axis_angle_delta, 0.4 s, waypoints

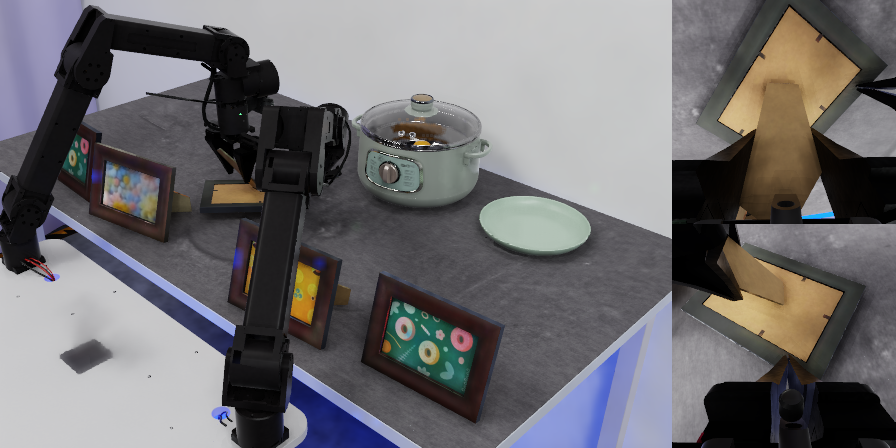R 421 88 41, 3 63 -78, 97 -21 -14, 0. L 392 186 73, -1 -7 -100, -10 -99 7, 52. Camera -496 -897 772, 63 59 -50, 68 -73 1

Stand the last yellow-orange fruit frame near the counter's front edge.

right position: -8.7 -2.8 6.9; rotation: -0.27 -0.74 0.62 25.6; gripper: 1.5
left position: -1.3 -2.6 5.3; rotation: -0.17 0.36 0.92 17.4; gripper: 1.2
